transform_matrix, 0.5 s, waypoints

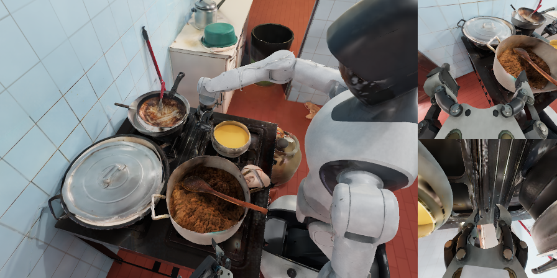R 581 -190 84, 16 3 -99, 98 15 16, 31. L 356 445 269, 88 -38 -28, -39 -92 3, 121. Camera 271 562 988, 21 -58 -79, -94 -34 0
right matrix: -0.151 0.976 0.159 0.581 0.989 0.149 0.026 -0.190 0.002 0.161 -0.987 0.084; gripper: 0.031
left matrix: 0.273 -0.390 0.879 0.356 -0.081 -0.920 -0.383 0.445 0.959 0.033 -0.283 0.269; gripper: 0.121

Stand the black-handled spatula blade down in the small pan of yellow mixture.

right matrix: -0.171 0.978 0.120 0.587 0.985 0.172 0.005 -0.178 -0.016 0.119 -0.993 0.026; gripper: 0.032
